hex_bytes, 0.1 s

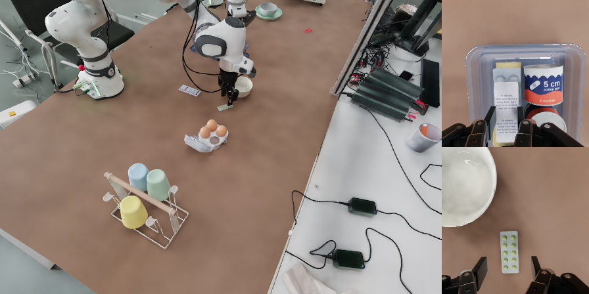R 59 795 845, 0 100 0, 45 0 -89, 61. L 95 773 1267, 0 100 0, -50 0 -87, 30. Camera 848, 3 81 59, 100 -4 0

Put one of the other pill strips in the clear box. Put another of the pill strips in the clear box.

8008008008008008004D7800800800800800800FFF
